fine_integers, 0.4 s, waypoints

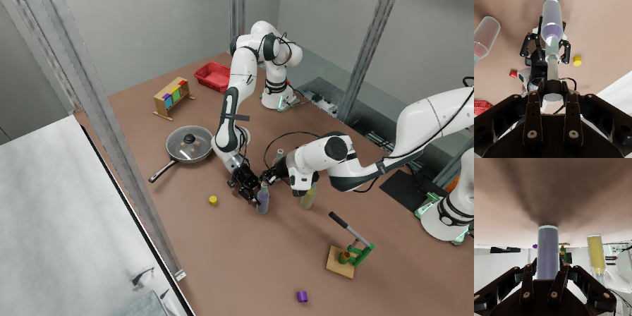R 544 6 80, -2 94 -33, -100 -2 1, 51. L 546 5 257, 15 -56 -81, 96 27 0, 31. Camera 1019 443 1100, -39 -52 -76, -80 61 0
54434,639,8041,-14652,14461,10571,5100,54643,514,25672,15772,20719,-5049,3056

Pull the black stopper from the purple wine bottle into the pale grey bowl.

54830,564,6236,-14749,14576,10340,1027,54816,650,29104,15723,20872,-4879,5
